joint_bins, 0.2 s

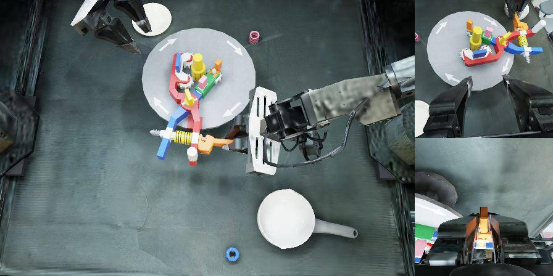R joints 10 -4 33 -14 32 -155, -50 -56 125, 4 50 -87, -100 7 0, 10. L joints 40 -8 25 -47 62 70, 126 109 208, -33 -63 -71, -94 27 20, 46. Camera -263 -23 776, 33 1 -95, 2 -100 0

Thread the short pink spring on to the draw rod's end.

128 128 128 128 128 128 0 159 150 136 82 128 191 182
